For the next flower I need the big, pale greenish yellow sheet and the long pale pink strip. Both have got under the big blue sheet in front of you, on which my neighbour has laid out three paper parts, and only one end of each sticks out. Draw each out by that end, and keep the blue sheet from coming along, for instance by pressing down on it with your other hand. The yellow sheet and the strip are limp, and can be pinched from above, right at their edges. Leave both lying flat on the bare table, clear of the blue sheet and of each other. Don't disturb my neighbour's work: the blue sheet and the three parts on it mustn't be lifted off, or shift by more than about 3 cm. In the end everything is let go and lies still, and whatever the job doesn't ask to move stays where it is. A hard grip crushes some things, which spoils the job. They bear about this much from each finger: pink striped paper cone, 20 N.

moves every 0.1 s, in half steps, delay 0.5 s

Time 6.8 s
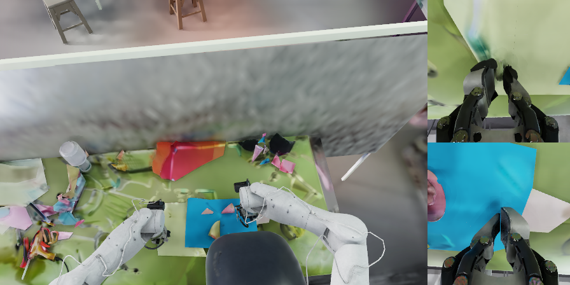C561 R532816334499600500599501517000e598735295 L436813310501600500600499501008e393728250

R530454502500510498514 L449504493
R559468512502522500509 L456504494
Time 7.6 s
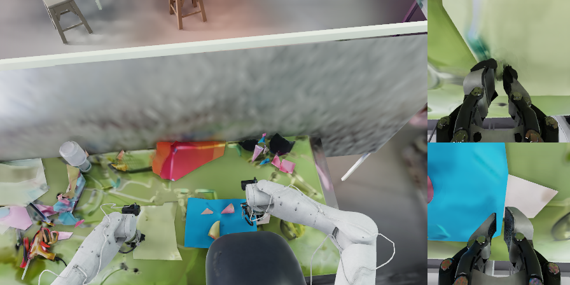C561 R540810334500600499600500507009e605730294 L413814307501600500600499501008e387722241

R537496513505510495509e510432516 Le497490504
R538494517505508495506
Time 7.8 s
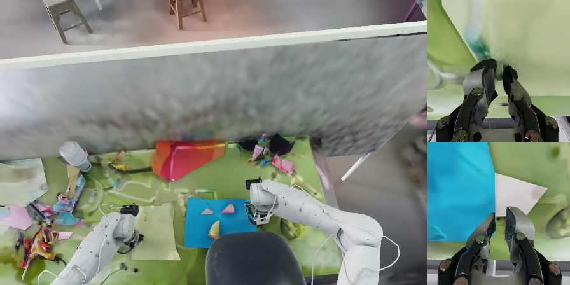C561 R544810334500600499600500503021e608730292 L412814307501600500600499501008e387722240

R519498507502506498500
R513498506
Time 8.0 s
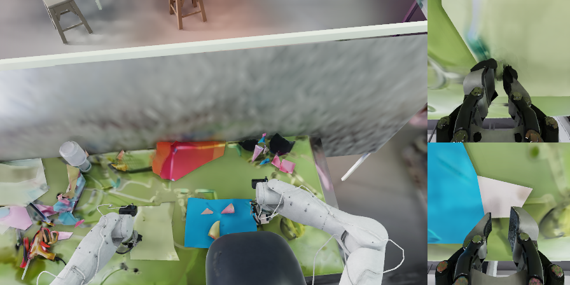C561 R545811333498600497600502499023e610727292 L411814307501600500600499501008e387722240

R513498506502504500500
R513498506
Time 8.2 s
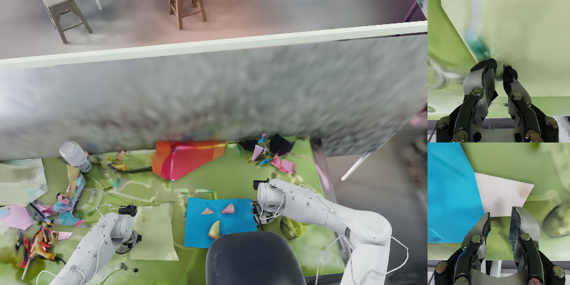C561 R549811334499600499600500495031e611722294 L411814307501600500600499501008e387721240

R513498506502506500500
R507496505
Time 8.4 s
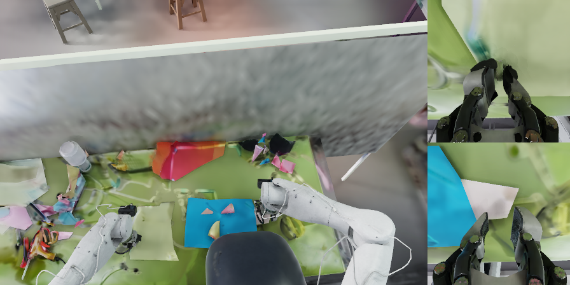C561 R551812334500600499600500493032e612720294 L411814307501600500600499501008e387721240

R505496505
R501494506
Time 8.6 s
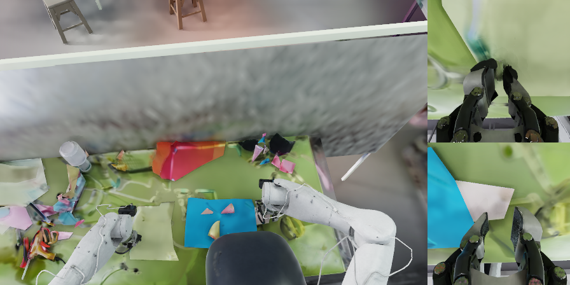C561 R552812334500600499600500492032e612720293 L411814307501600500600499501008e387721240

R501494506
R499494506
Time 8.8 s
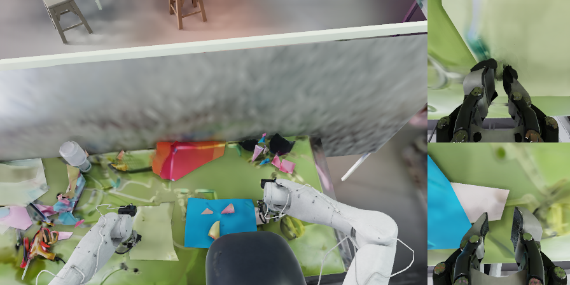C561 R553812334500600499600500491032e613719293 L411814307501600500600499501008e387721240

R499494504
R501496504
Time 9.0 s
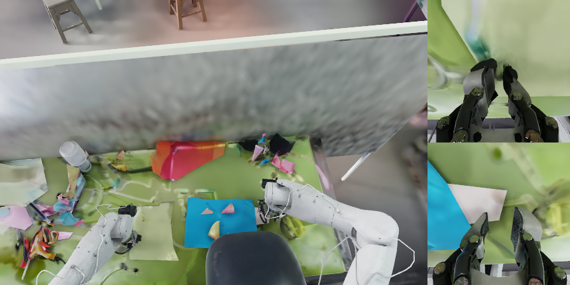C561 R554813334500600499599500490032e613719293 L411814307501600500600499501008e387721240

hold
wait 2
R496506497500510500500 L500500500500500500525
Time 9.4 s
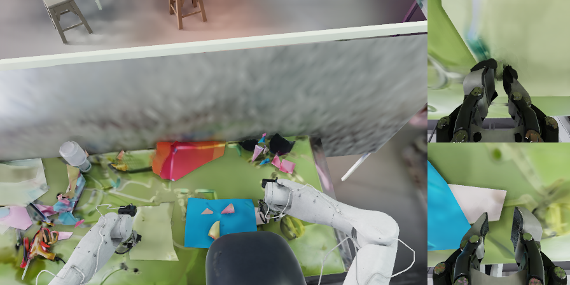C561 R554812335500600500599500490032e613719293 L411814307501600500600499501008e387721240

R495514495500522500500 L500498500500500500525
R500514500500512498500 L500488500500500500519
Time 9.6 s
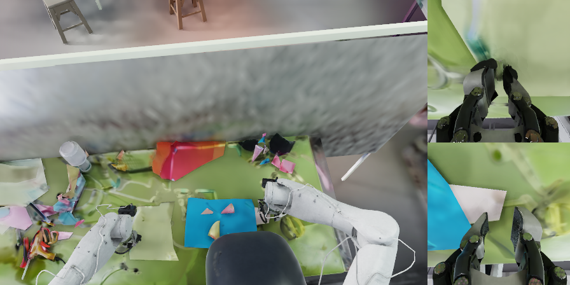C561 R554812335500600500599500490032e613719293 L411814307501600500600499501008e387721240

R503514505 L502480500
R500512502 L527472510
R500512498e484482510 L550468517
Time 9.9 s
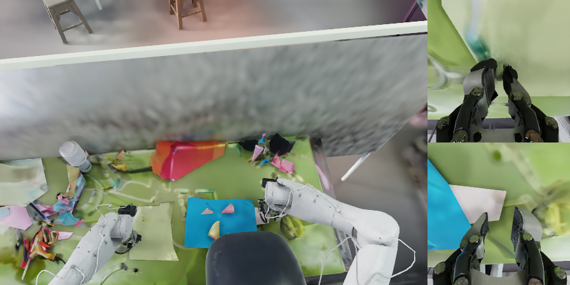C561 R553812334499600499599501486032e613717294 L411814307501600500600499501012e387721240

R500510500e482474512 L569474524502502500492
R503502505 L573482527502502500492
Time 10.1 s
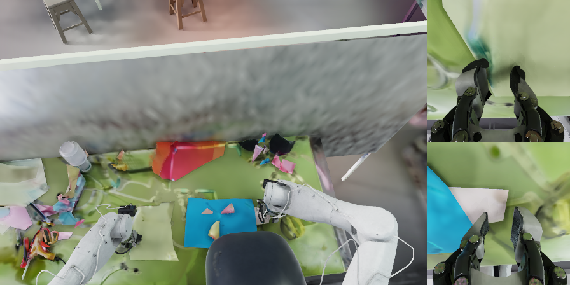C561 R553814334500600499598500480032e611714295 L411814307501600500600499501031e387720240

R503502505 L569486524500502498494
R500502500502500498468 L570490522500502498487
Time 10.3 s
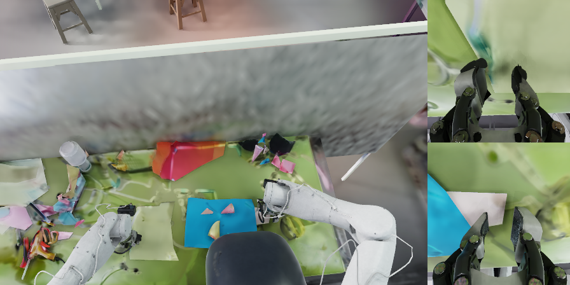C561 R553815335500600499598500480032e610713296 L412811307501600499600499502031e387720241

R500502500500500498468e487478508 L571494524500500500488
R500502498498500500481e482472510 L570496522500500500493
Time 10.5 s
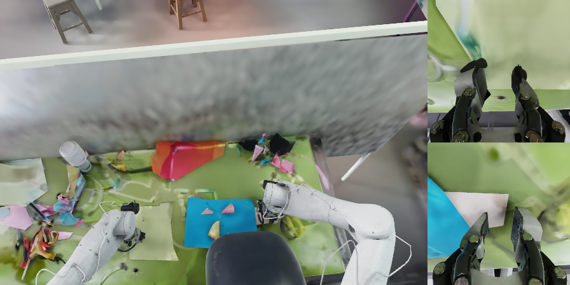C561 R553816334499600499598501481032e609712296 L418808309500600500600500502029e388721243

R502500500500500498493 L568496522500502500486
R502500500500502500493 L568498522500502500487e529500549
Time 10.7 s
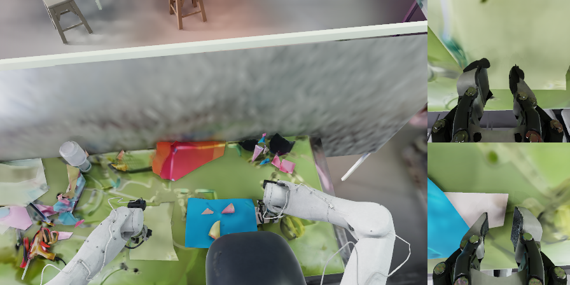C561 R553816334499600499598500481032e609711297 L425807311501600500600499502024e389722247

R498500500500500502493 L568500522e529496549
R498496500e480466509 L563500523
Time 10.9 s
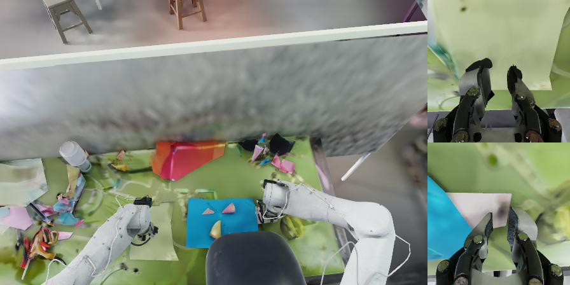C561 R553816334500600499598500480008e608710297 L432807314501600500600499502014e392724251

R500492500e478460511 L569504524
R506492503 L566504521
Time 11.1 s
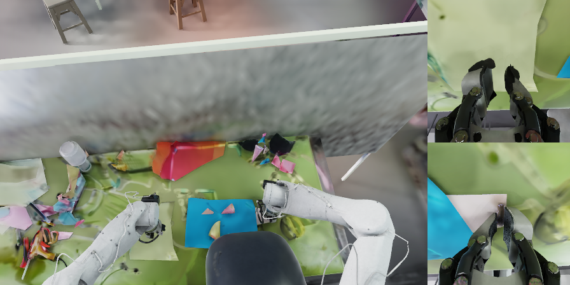C561 R554816335501600500598499481008e607708298 L438806316500600500600500502004e395725255

R504494503 L566508521
L564510521
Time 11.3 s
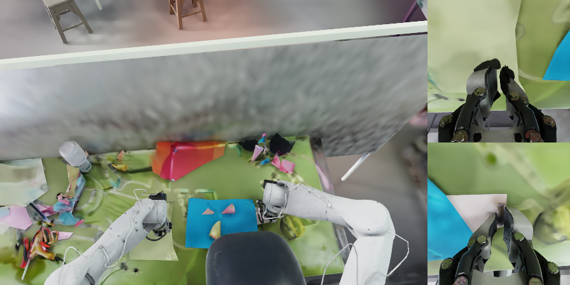C561 R553816335500600500598500481008e606707298 L445806318501600500600499502000e398726260

Re481476507 L560510517e541500538
Re477470509 L539506512e526492528
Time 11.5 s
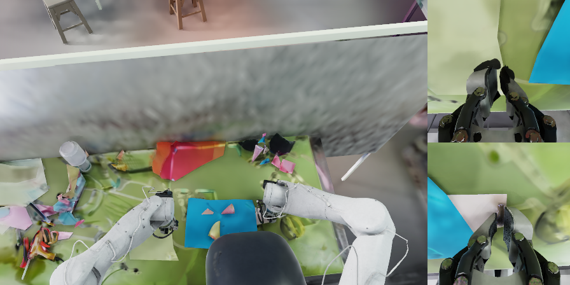C561 R553816334499600499598500481008e605705299 L452807320501600500600499502000e401727264

R505498507 L527510512
L525516510
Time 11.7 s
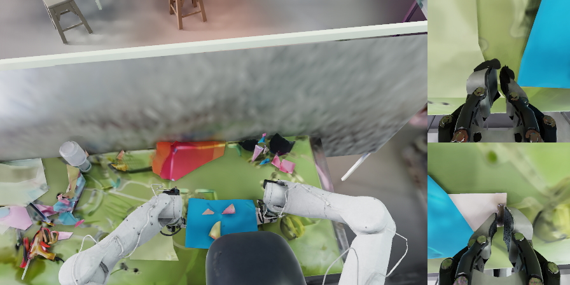C561 R553815334500600499598500481008e605704299 L458807322501600500600499502000e406728268

L527516506
Re479476507 L522514503
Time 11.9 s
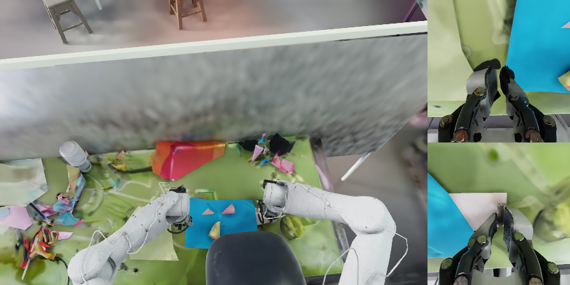C561 R553816334499600499598501480008e603702299 L464808324501600499600499501000e409728272

Re477474507 L514514502
R504498503 L506514501e507496507
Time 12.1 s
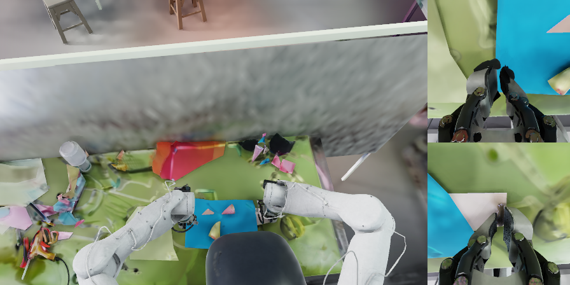C561 R553815334500600499598500481008e602701300 L467809325501600500600499501000e412728274

L504514499e505494507
L504512501
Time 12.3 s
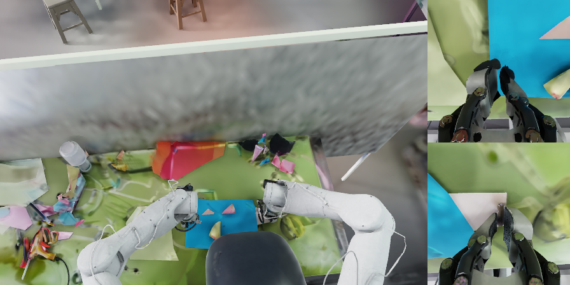C561 R553815334500600499598500481008e602700300 L469811326501600500600499501000e414729275

Re481482503 L506508501
Re479480505 L504510499
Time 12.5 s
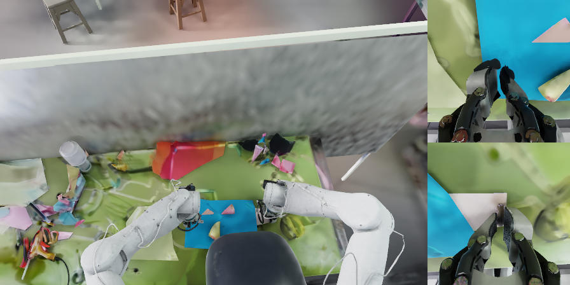C561 R553815334500600499598500481008e600699300 L471812327501600500600499501000e416730276

L502512498
L503508496
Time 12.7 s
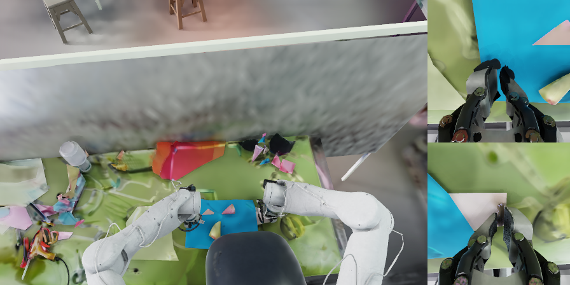C561 R553815335500600500598500481008e600698301 L471813327501600500600499502000e416730276

L505504497
L505502497
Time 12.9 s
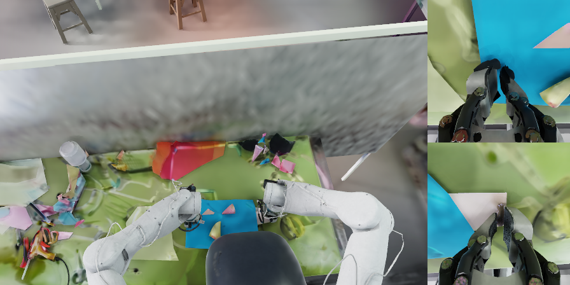C561 R553815334499600499598501480008e599697301 L471814327500600500600500501000e417730276

L505502497
L505502497
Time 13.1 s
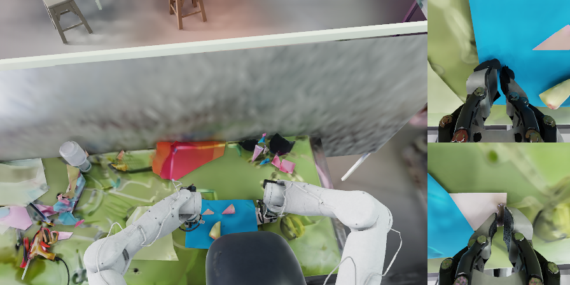C561 R553815334500600499598500481008e598696301 L471815327501600500600499501000e417730276

L505502497
L502502498
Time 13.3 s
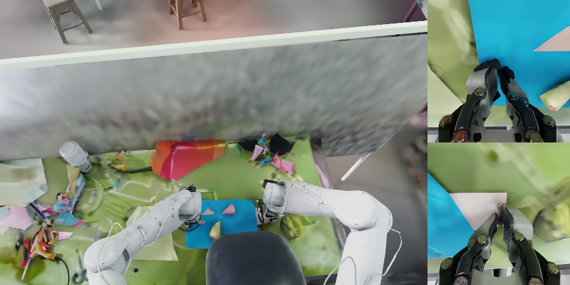C561 R553815334500600499598500481008e598696301 L471815327501600500600499501000e417730276

hold
hold
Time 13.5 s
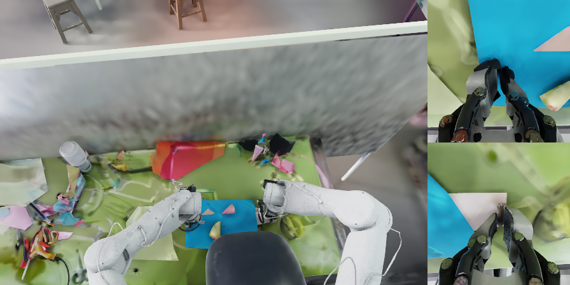C561 R553815334500600499598500481008e597696301 L471815327501600500600499501000e417730276

R512500502 L500506498
R524500501 L500512498
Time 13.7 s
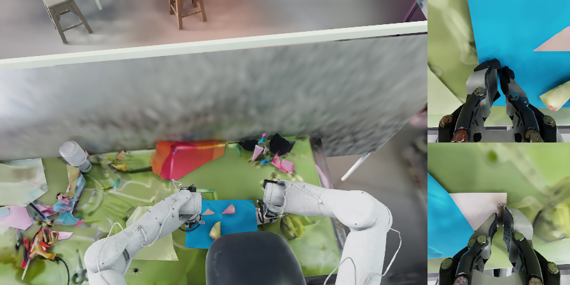C561 R553815334500600499598500481008e597695301 L471815327501600500600499501000e417730276

R550500501 L500510498
R568498502 L500508498
R560498502 L500508498
R558498502 L500510498
R564498501 L500510498
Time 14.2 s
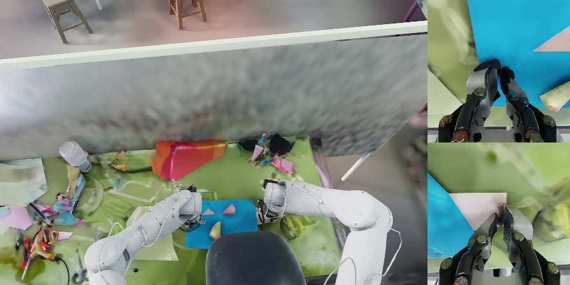C561 R555815335499600500598500481008e598695301 L471815327501600500600499502000e417730276

R559500500 L500508498
R558500502 L500508498
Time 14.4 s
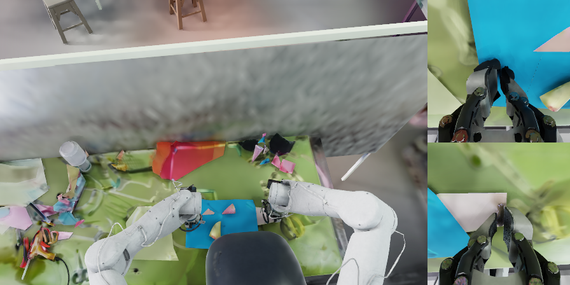C561 R562815335499600500598501481008e601694299 L471815327501600500600499502000e417730276

R566500501 L500510498
R560500502e535504479 L500510498
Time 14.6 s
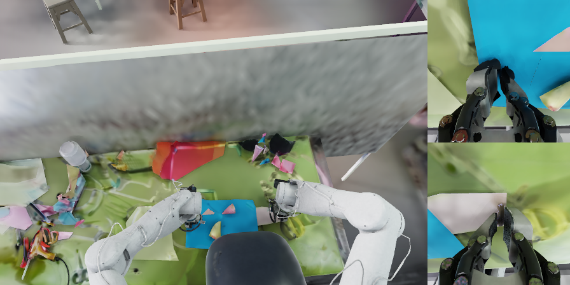C561 R567815335499600500598501481008e605693298 L471815327501600500600499502000e417730276

R558500502e537506479 L500508498
R564498503 L500508498
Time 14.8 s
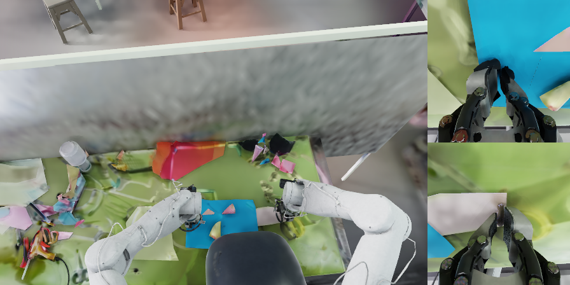C561 R573815335500600500598500481008e607692296 L471815327501600500600499502000e417730276

R558500504 L500510498
R552502503 L500510498
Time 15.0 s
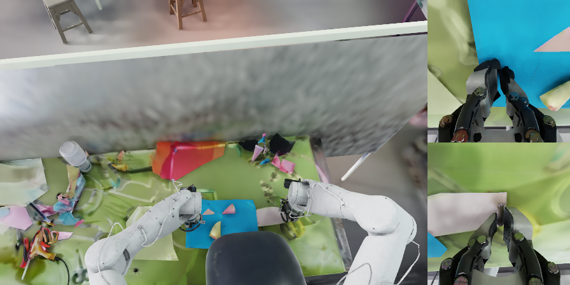C561 R579815335499600499598501481008e610692294 L471815327501600500600499502000e417730276

R546502502 L500508498
R540502502 L500508498
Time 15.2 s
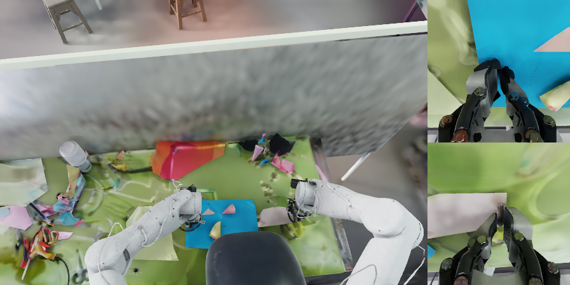C561 R584815335499600499598500481008e614692292 L471815327501600500600499502000e417730276

R532502503 L500500498
R530502502 L500492498
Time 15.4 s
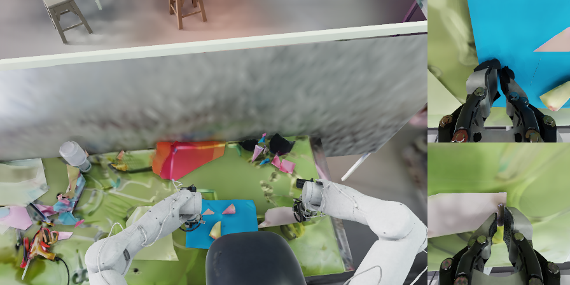C561 R591815335500600499598500481008e616692291 L471815327501600500600499502000e417730276

R528502500e518508488 L500488498
R520500501e516508490 L498488500
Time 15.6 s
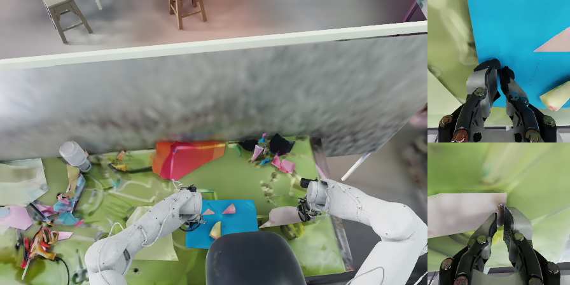C561 R595815336499600499598501481008e617692290 L471815327501600500600499502000e417730276

R510500501 L495486503e493482505
R508500501 L495484503e493480505
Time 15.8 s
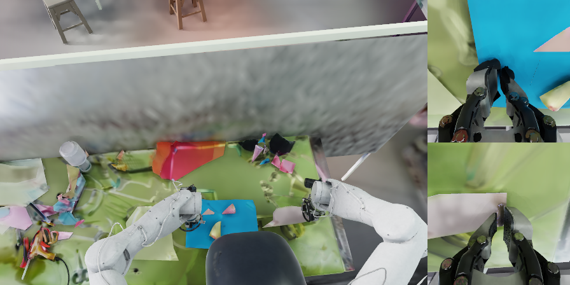C561 R598816336499600500598501481008e618692289 L472815327501600500600499502000e417730277

R508502501 L493482507
R510502499 L493484505
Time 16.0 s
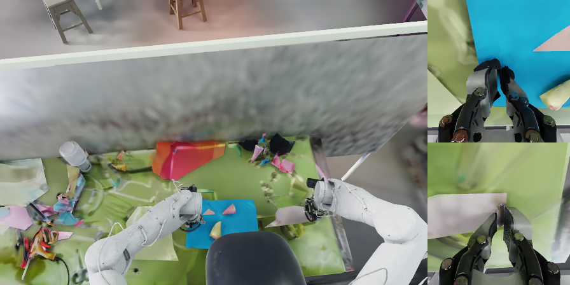C561 R601816336500600499598500481008e620693288 L472815326501600499600499501000e417730277

R512502500 L495484503
R510502497 L495484503
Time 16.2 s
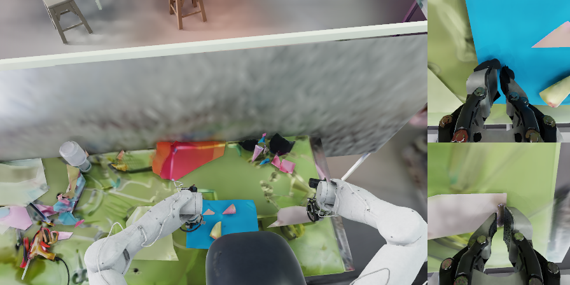C561 R602816336500600500598500481008e621693287 L472814326501600499600499501000e417729277

R508500499 L495490505
R504500499 L495494505
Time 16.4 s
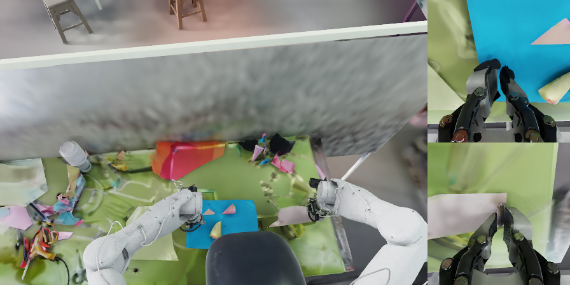C561 R602816336499600500598501481008e621693287 L472813326501600499600499501000e416728277

L495496503
L495496503
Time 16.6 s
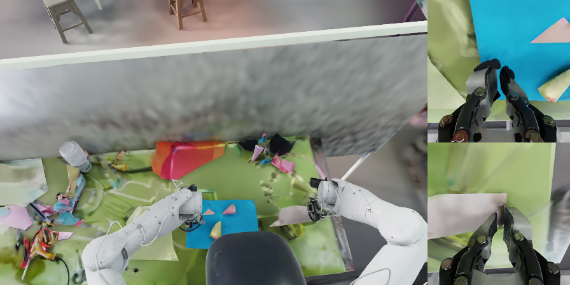C561 R603816336499600500598501481008e621693287 L472811326501600499600499501000e416727277

L495496503
L497498504
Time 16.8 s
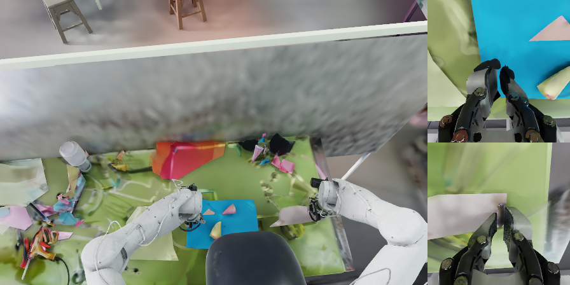C561 R603816336500600500598500481008e621693287 L472811326501600499600499501000e416727277

hold
hold
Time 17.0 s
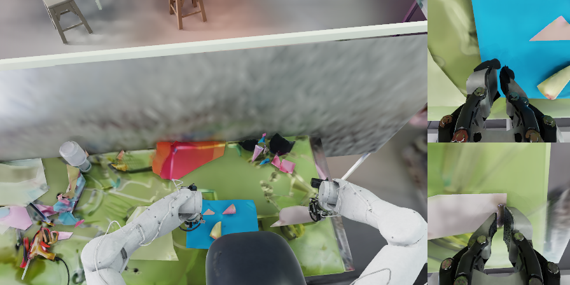C561 R604816336500600500598500481008e621693287 L472810326501600500600499501000e416726277

hold
hold
R500500500500500500525 L500480500500500500514
